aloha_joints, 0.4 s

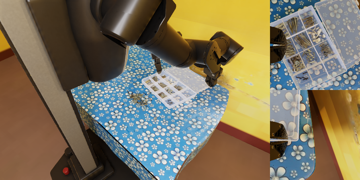R joints -54 -4 16 -38 -33 65 -18, 605 -194 18, 31 -1 -95, -2 -100 0, 2. L joints -63 29 -85 -108 134 39 78, 334 -13 130, 18 -11 -98, -50 -87 1, 0. Camera -205 -534 697, 42 59 -69, 81 -58 0
[-1.093, 0.502, -1.478, -1.878, 2.338, 0.676, 1.367, 0.00, -0.943, -0.070, 0.283, -0.657, -0.574, 1.139, -0.309, 0.03]

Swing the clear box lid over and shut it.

[-1.228, 0.554, -1.487, -1.968, 2.562, 0.556, 1.472, 0.00, -0.828, -0.108, 0.266, -0.882, -0.645, 1.179, -0.396, 0.00]
